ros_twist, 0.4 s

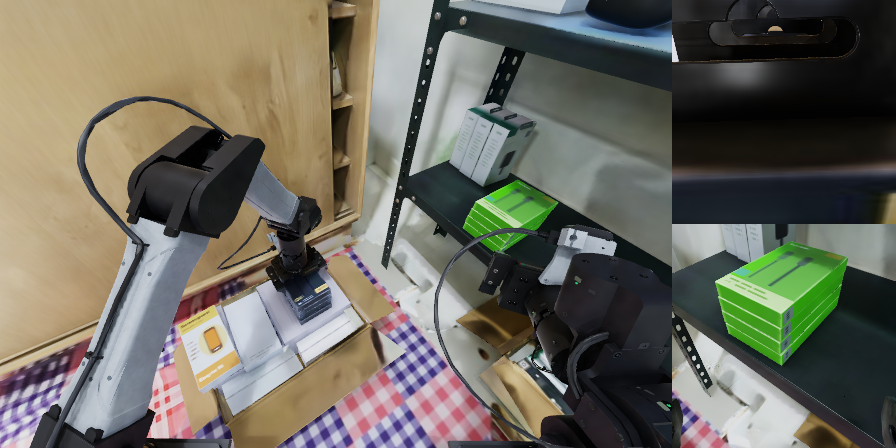R 245 -299 510, 88 -33 -36, -35 -94 0, 98. L 383 104 246, 0 0 -100, 55 -84 0, 89. Camera -6 2 863, 69 1 -72, 1 -100 0

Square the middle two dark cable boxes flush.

right_twist: {linear: {x: -0.001, y: -0.002, z: 0.000}, angular: {x: 0.00, y: 0.00, z: 0.00}}
right_gripper: {position: 0.098}
left_twist: {linear: {x: -0.006, y: -0.007, z: 0.025}, angular: {x: 0.01, y: 0.02, z: -0.02}}
left_gripper: {position: 0.072}
